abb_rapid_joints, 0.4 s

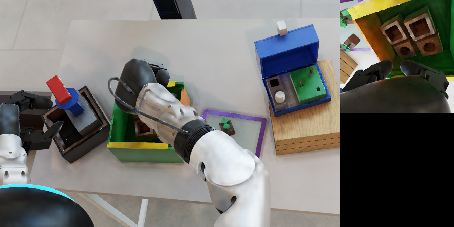R joints -71 -8 79 46 -51 1 10, 379 43 74, 27 -31 -91, 32 92 -22, 15, tips -20 77 127, -19 96 121, -51 43 53. L joints -12 19 11 -1 22 42 -4, 336 242 94, 55 -61 -57, 78 63 7, 35, tips 20 58 127, 16 95 125, 47 33 51. Camera 1 -199 854, 40 25 -88, 12 -97 -23
T_ROB_R: MoveAbsJ [-70.6,-8.4,79.4,45.8,-50.6,1.1,9.7], vmax, fine, tool0;
T_ROB_R: g_MoveTo 14.9;
T_ROB_R: Set_thumb [-19.6,77.0,127.1];
T_ROB_R: Set_index [-19.0,96.2,121.0];
T_ROB_R: Set_middle [-50.7,42.6,53.3];
T_ROB_L: MoveAbsJ [-12.4,18.6,11.4,-1.0,22.2,41.7,-4.2], vmax, fine, tool0;
T_ROB_L: g_MoveTo 35.4;
T_ROB_L: Set_thumb [20.3,57.7,127.4];
T_ROB_L: Set_index [16.4,95.4,125.0];
T_ROB_L: Set_middle [47.1,33.2,50.7];

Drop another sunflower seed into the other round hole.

T_ROB_R: MoveAbsJ [-70.9,-31.2,76.3,17.9,-50.3,2.3,13.5], vmax, fine, tool0;
T_ROB_R: g_MoveTo 22.0;
T_ROB_R: Set_thumb [-19.5,77.4,127.0];
T_ROB_R: Set_index [-18.8,95.8,120.9];
T_ROB_L: g_MoveTo 40.9;
T_ROB_L: Set_thumb [20.2,57.9,127.4];
T_ROB_L: Set_index [16.2,94.6,124.8];
